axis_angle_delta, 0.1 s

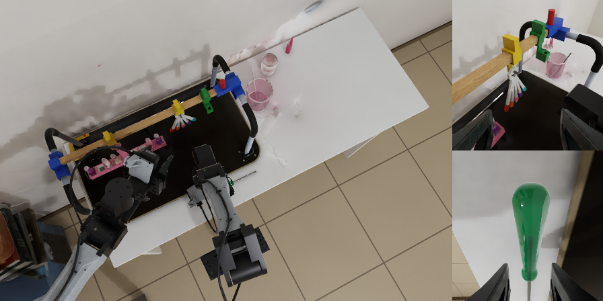R 204 -307 40, 0 -18 -98, 100 0 0, 37. L 309 -181 307, 57 -75 -34, -80 -60 0, 60. Camera 15 -224 1249, 23 -12 -97, -45 -89 0

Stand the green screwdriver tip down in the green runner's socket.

right position: 0.2 -0.6 -1.6; rotation: 0.04 -0.08 -1.00 1.0; gripper: 3.6
left position: 0.0 0.0 0.0; rotation: 0.32 0.58 0.75 0.1; gripper: 6.0
